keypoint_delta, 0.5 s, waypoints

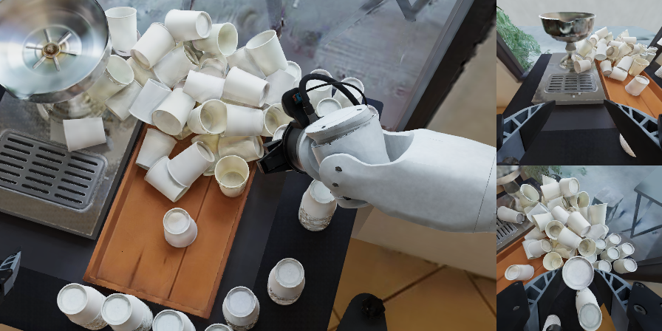R 65 865 365, -23 87 45, 89 -1 46, 44. L -387 909 216, 28 59 76, 94 -2 -33, 80. Camera 1061, 0 93 36, 100 0 0

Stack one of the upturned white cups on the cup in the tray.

R339552422480500456446501486
